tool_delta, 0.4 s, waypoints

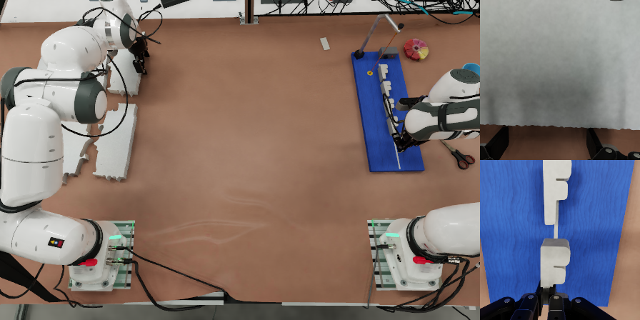R 558 978 379, 1 98 -17, 100 0 2, 10. L -432 1039 800, -1 100 0, 1 0 100, 88. Camera 1047, -2 94 33, 100 2 0

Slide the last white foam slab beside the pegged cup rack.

R508498523500500500491 L490500470500500500500
